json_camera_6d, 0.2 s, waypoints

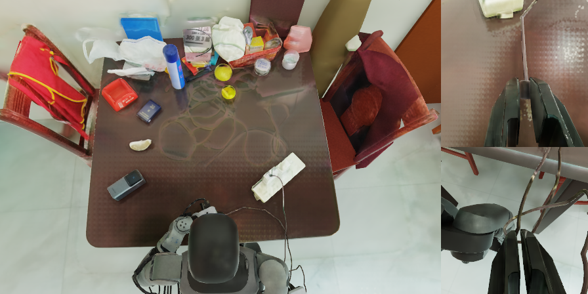R 225 460 989, -26 -42 87, 93 -34 12, 3. L 4 246 1064, 80 -7 60, 33 88 -34, 9. Camera 1132, 0 -34 -94
{"right": {"position": [0.225, 0.460, 0.989], "rotation": [-0.241, -0.841, -0.484, 0.934, -0.336, 0.119], "gripper": 0.003}, "left": {"position": [0.004, 0.246, 1.064], "rotation": [0.505, -0.465, -0.727, 0.330, 0.882, -0.335], "gripper": 0.009}}

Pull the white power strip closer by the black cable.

{"right": {"position": [0.224, 0.458, 0.989], "rotation": [-0.243, -0.843, -0.480, 0.935, -0.336, 0.117], "gripper": 0.000}, "left": {"position": [0.004, 0.246, 1.064], "rotation": [0.504, -0.467, -0.726, 0.330, 0.882, -0.337], "gripper": 0.000}}
